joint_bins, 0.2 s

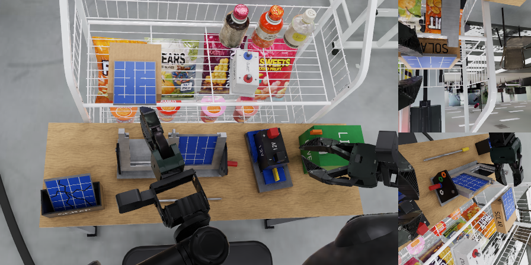R joints 30 -54 0 -131 -23 29 38, 329 -165 100, 32 72 -62, 91 -42 -1, 30. L joints 179 157 115 -106 109 -86 2, 437 209 82, 92 36 -19, 20 0 98, 31. Camera 133 204 854, 31 -15 -94, -5 -99 14

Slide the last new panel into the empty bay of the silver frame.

128 128 128 128 128 128 128 86 128 132 132 135 156 130 98 87
